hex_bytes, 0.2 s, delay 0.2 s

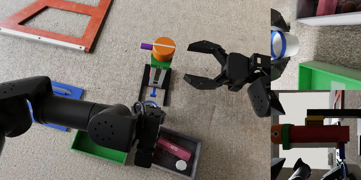R 143 526 331, -98 0 20, -20 3 -98, 95. L 48 706 237, 12 83 55, -98 0 21, 62. Camera 761, 0 91 41, 100 0 0

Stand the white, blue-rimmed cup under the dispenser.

8008008008008008001D97F88138047FB8037FB94C
